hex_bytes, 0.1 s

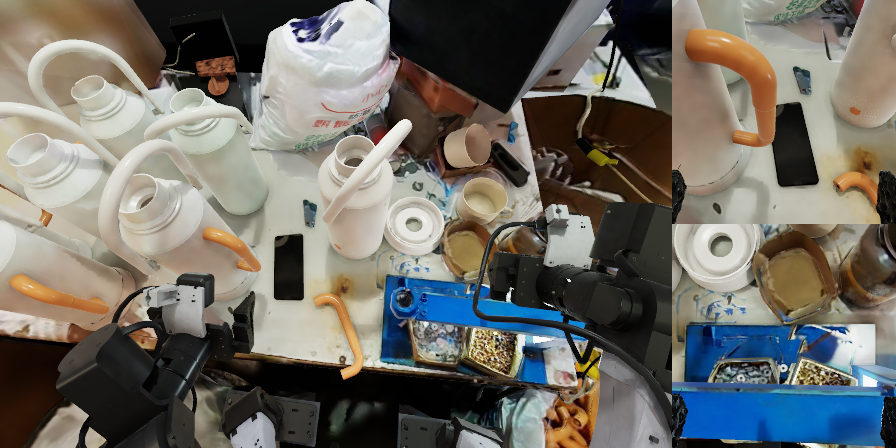R 263 485 142, 4 89 45, 99 3 -13, 94. L -209 483 112, 11 56 82, 99 -2 -11, 94. Camera 781, -5 90 44, 100 6 0

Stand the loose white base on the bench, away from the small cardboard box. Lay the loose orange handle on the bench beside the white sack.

8087D98428407FC7906C57F47ED85F7E07D07F36CE
